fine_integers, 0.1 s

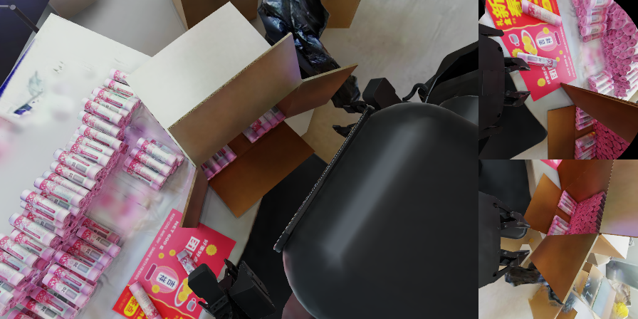R 98 -298 152, 64 3 -77, 6 -100 1, 49. L 151 172 54, 44 -21 -87, -33 -94 6, 49. Camera 171 50 946, 10 -16 -98, -84 -55 0
9829,-29788,15191,-29381,-936,-10659,4944,15062,17163,5450,28698,-4576,7314,4886

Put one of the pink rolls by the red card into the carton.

9831,-29788,15191,-29375,-951,-10653,4979,16900,20192,5619,28544,-4668,8345,5033
